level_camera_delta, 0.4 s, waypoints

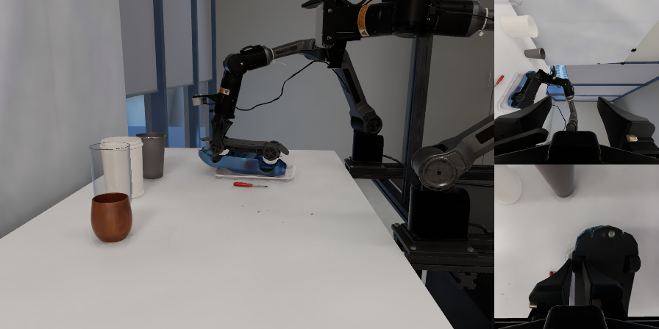R -86 209 1186, -24 97 0, 15 4 99, 17. L 126 -76 888, -67 3 74, 1 -100 5, 83. Camera 321, 0 23 97, 100 0 0

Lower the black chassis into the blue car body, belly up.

R495511503502499502483 L500500501500500499501
